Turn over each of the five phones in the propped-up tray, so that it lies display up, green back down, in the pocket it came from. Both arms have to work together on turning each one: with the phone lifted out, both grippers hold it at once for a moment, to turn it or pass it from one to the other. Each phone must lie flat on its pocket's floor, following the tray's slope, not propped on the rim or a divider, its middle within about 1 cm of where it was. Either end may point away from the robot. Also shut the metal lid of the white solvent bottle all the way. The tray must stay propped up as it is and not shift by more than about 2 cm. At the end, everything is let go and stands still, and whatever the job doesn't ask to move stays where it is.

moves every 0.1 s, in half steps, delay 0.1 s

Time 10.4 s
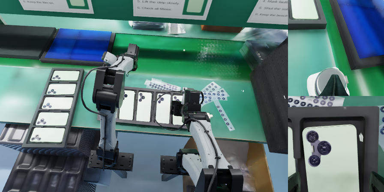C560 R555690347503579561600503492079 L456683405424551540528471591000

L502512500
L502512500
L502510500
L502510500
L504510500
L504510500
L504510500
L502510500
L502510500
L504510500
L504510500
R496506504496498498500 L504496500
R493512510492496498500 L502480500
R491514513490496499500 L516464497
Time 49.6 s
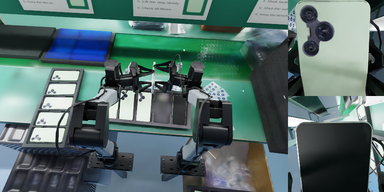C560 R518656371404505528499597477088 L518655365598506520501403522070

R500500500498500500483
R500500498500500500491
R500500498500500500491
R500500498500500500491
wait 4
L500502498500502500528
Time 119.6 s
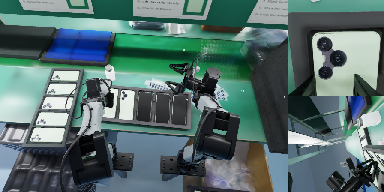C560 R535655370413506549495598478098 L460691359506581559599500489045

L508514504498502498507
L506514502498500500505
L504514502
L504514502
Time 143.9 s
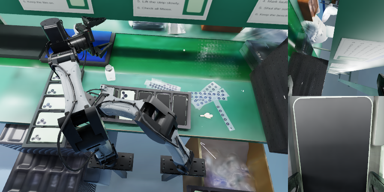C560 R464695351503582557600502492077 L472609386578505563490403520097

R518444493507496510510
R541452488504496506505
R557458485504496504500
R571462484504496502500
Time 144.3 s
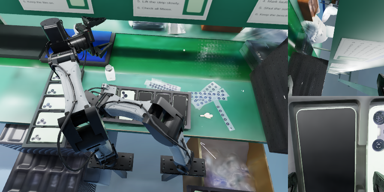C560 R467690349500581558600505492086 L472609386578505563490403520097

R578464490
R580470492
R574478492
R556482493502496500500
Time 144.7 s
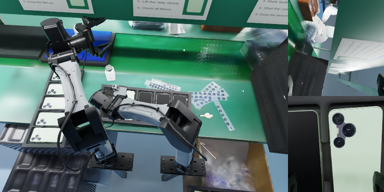C560 R479687347500580560599506492086 L472609386578505563490403520097

R544490496
R536498498502494498500
R528498499
R512500501498496496500
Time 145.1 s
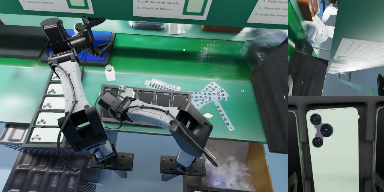C560 R486687346501580560600505492086 L472609386578505563490403520097

R502500506
R498504508498496496500
R496508508498496496500
R493512510496498496500
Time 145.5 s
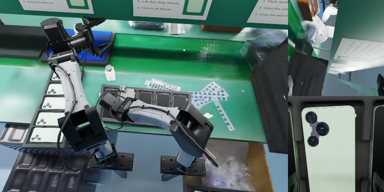C560 R487688346502580560600503493086 L472609386578505563490403520097

R491510511496498496500
R487506513
R489498513
R491494511
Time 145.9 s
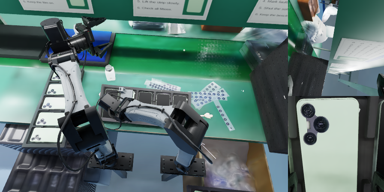C560 R487692346504581558600500493086 L472609386578505563490403520097

R491490511
R491490511
R491490511
R491490511
R494492506
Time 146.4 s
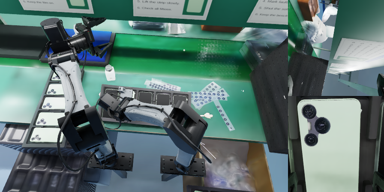C560 R486691347504581558600500493086 L472609386578505563490403520097

R496496504
hold
hold
hold
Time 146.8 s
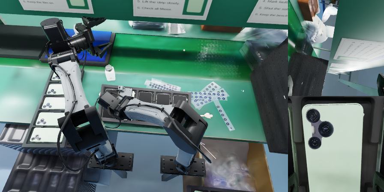C560 R485691347503581558600501494086 L472609386578505563490403520097

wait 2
R500504506500504500500
R499508512500506500500
R501514510498506498500
R502514506
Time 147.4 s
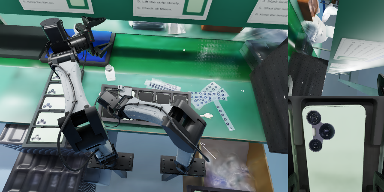C560 R485692348504582558600500493086 L472609386578505563490403520097

R502514502498504496500
R502516500
R502516500498504496500
R504516500
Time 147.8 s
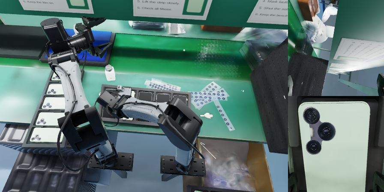C560 R485694349506582557600498493086 L472609386578505563490403520097

R504512500
R504508500500504498500
R504506500
R504504500
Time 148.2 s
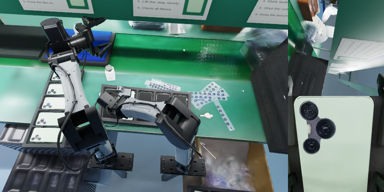C560 R485696349507583556600496493086 L472609386578505563490403520097

hold
hold
hold
hold
hold
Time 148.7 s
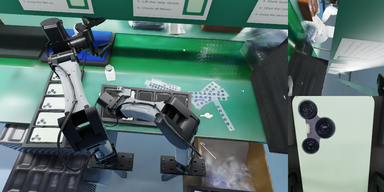C560 R485696349507583556600496492086 L472609386578505563490403520097

hold
R502500500500500498474
R502500500500500498474
R502500500500500498488
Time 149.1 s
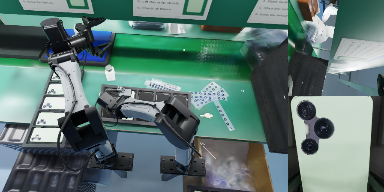C560 R485696349508583556600497491072 L472609386578505563490403520097

R500500500500500500491
R500500500500500500491
R502500500500500500491
R502498502
R504496504502502502490
R504492504502504504490
R506490504504504504490
R506484502504504506490
R506478502504506508490
R506466500507504512490
R504454498509504514490
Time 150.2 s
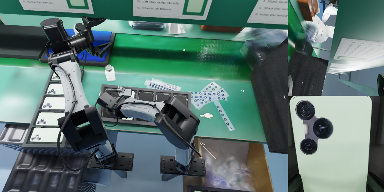C560 R485696349508583556600497491070 L472609386578505563490403520097

R504436492511500517490
R503424488513498521490
R503414484515498523490
R503410482515496523490
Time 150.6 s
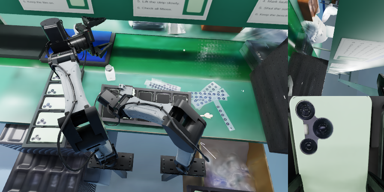C560 R485689349502580559599505490070 L472609386578505563490403520097

R503420486512498533490
R503430486506500540490
R501446488499500548490
R499456490493500552490
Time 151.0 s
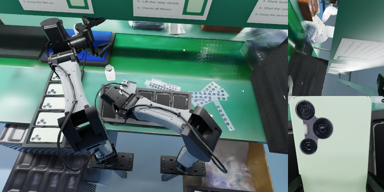C560 R485677348490576564597521490070 L472609386578505563490403520097

R506462492491500555490
R501464490489498555490
R501464488489494555490
R499462488489492557490
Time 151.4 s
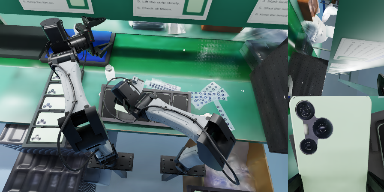C560 R487671350473573563588545486070 L472609386578505563490403520097

R501462486491490557490 L510514497498504500500
R499460486491490559490 L520528495498506498500
R501462486491488555490 L536554490496510498500
R501464486491486553490 L547578485488512495500
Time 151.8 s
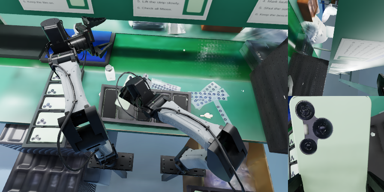C560 R489666352455565561573566483070 L472611386578505562491402519097

R497470482492486542490 L551566481488514495500
R499470480494484540490 L555558477494514498500
R501468482496482542490 L559558473496514498500
R503466486496484542490 L559562473496514498500
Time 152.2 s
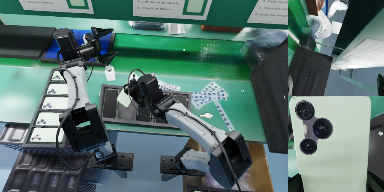C560 R491663353443557559558579481070 L478622385582506557490404525097

R505466484496482540490 L559566473494516498500
R507468484498480540490 L559568473492516498500
R509468483498480540490 L561570473494516498500
R513468483498478540490 L563570473496518500500
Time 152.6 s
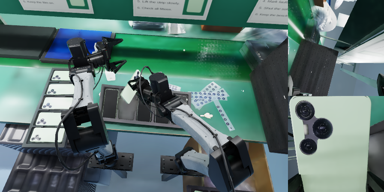C560 R495661356433546558543588480070 L486633383586507551491404528097

R515468485498474540490 L565574473496518498500
R519468485498474540490 L563576475496518500500
R521472485496470540490 L565582475494518498500
R525484485494468538490 L565586475496518500500
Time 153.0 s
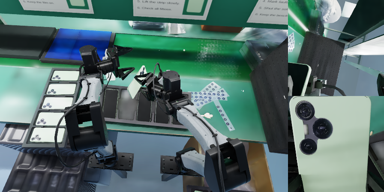C560 R501656360424532557526595481070 L496642380590506542494403525097

R523492485492466534490 L563580475496518500500
R525498483492464530490 L555566477498516500500
R525496483494462528490 L545552480502512500500
R525496481493464526490 L539544480502510500500
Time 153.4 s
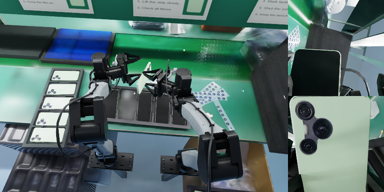C560 R509655364416520551511597480070 L505651377594505534497402521097

R513494473495468520490 L529538482496508500500
R506488472499470516490 L523532485490506501500
R507484476503472512490 L521526485492506500500
R509486481505474512490 L521526485494506500500
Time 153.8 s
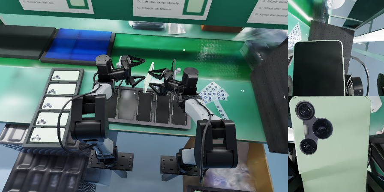C560 R514657366411514543504597475070 L508653376595504530498402519097

R507480484507476510490 L521526487494504500500
R505474486509478510490 L519524487494504500500
R505472486510480507490 L515524487492504500500
R507474488508480508490 L511522489492502500500
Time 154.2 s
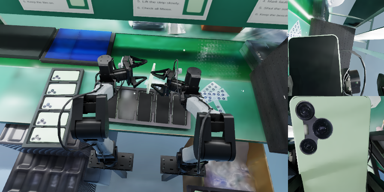C560 R516658366408511539501596473070 L510654375596504529499402519097

R507476488508482508490 L509522489492502500500
R501474486510482505490 L509522489492502500500
R497476482510484503490 L509522489492502500500
R495476482510486501490 L508520492494502500500
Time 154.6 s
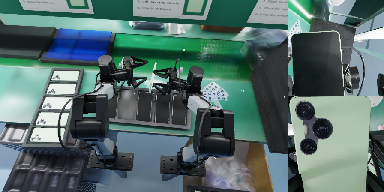C560 R518658367407509536499596473070 L511654375596504528499402520097

R495476484510488501490 L504514496
R495476484512488501490 L502506498
R495476484512488501490
R497480486512490501490
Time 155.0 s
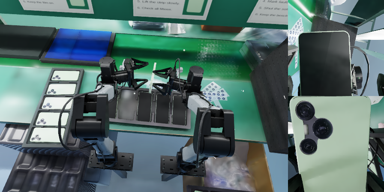C560 R518657366406509534499596473070 L511656374596505527499403522097

R497484490510494501490
R498490494506496500490
R500496496
R500496498
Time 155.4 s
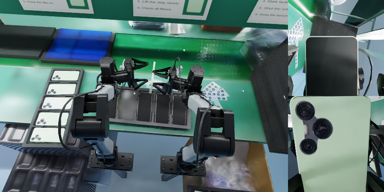C560 R517655365405507531499597477070 L511657374596505527499402522097

R500494500
R500494500
R500496500
hold
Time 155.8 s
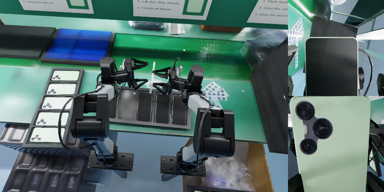C560 R517655365405507530499597477070 L511657374596505527499402522097

hold
hold
hold
L510500491502510500500
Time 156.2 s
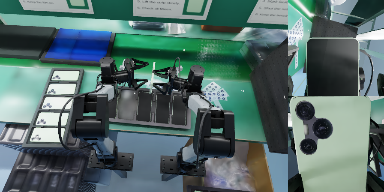C560 R517655365405507530500597477070 L511657374596505527499402522097

L517500487504518500500
L521496483506522498500
L519490487508520498500
L518482491510516497500
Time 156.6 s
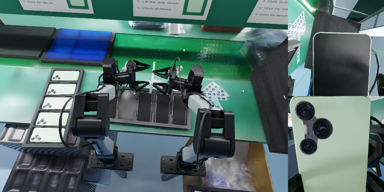C560 R517655365405507530500597478070 L514659372597506521500403524097

L518480495510512497500
L518480497508510500500
L512482499506508500500
L508480502508506500500
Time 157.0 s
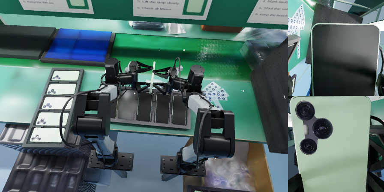C560 R517655365405507531500597477070 L517659370598505517501403524097

L508476502510506497500
L506476504508506498500
L504478504506504498500
L500482504
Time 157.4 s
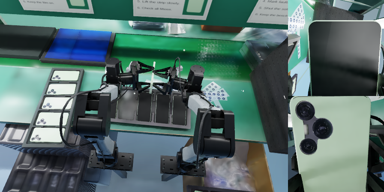C560 R517655365405507531500597477070 L518659369599505516502402522097

L500482504
L500482504
L500482504
L500482506
L500488504
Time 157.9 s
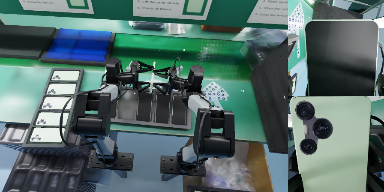C560 R517655365405507531500597477070 L518658370599505515501402521097

L500494502
hold
hold
hold
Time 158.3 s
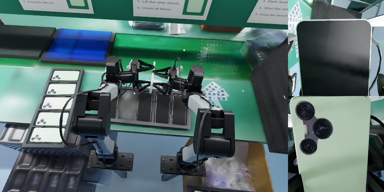C560 R517655365405507531500597477070 L518656370599504514501402520097

L500500502500500500462
L500500502500500500462
L500500500500500500482
L500502500500500500490
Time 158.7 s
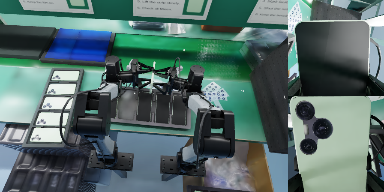C560 R517655365405507531500597477070 L518656370599504514501402520070

L500502500500500500490
L500502500500500500490
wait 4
R500500500500500500529
R500500500500500500529
R500502500498500500517
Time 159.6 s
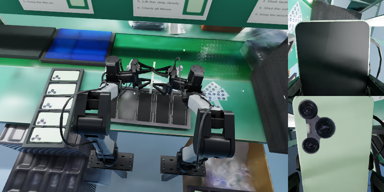C560 R517654365405507531500598478089 L518657370599504514501402521070

R500506500 L500496498
R500506500 L500496498
R500506500 L500496498
R514506505496504500500 L492496502502498500490
R531506510498510500500 L488496505502496500490
R559504519498518500500 L488496503504494502490
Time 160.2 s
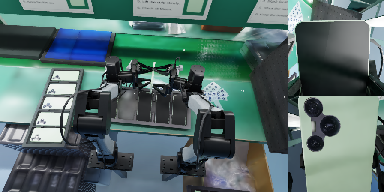C560 R518654365405507532499598478098 L518657370599504514501402521070

R577504524498524500500 L490496503506492504490
R575504522500524500500 L488496503508490504490
R563504517500520500500 L486492501516482507490
R555504513500518500500 L482490497519476511490
